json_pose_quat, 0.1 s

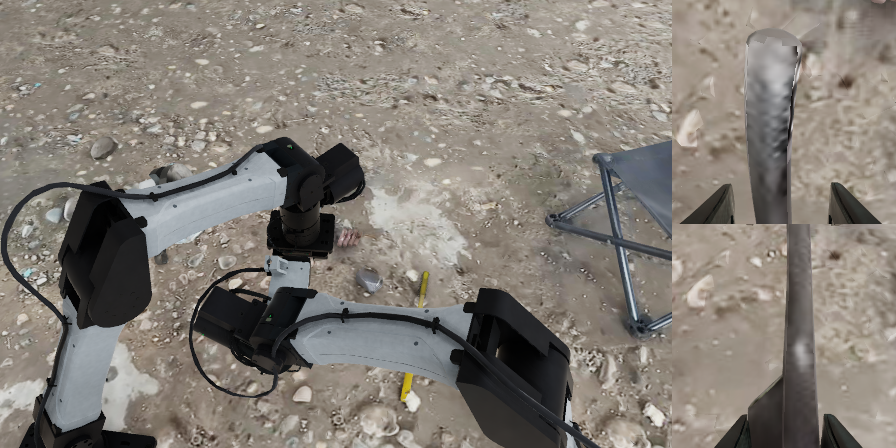R 220 58 95, 66 3 -75, 7 -100 1, 29. L 332 60 99, 17 5 -98, 6 -100 -4, 40. Camera -132 -50 787, 61 7 -79, 11 -99 0
{"right": {"position": [0.220, 0.058, 0.095], "rotation": [0.006, -0.935, -0.033, -0.354], "gripper": 0.029}, "left": {"position": [0.332, 0.060, 0.099], "rotation": [0.023, -0.996, -0.030, -0.086], "gripper": 0.040}}

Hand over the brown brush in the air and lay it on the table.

{"right": {"position": [0.221, 0.058, 0.095], "rotation": [0.006, -0.934, -0.033, -0.355], "gripper": 0.000}, "left": {"position": [0.331, 0.062, 0.111], "rotation": [0.009, -0.995, -0.031, -0.099]}}
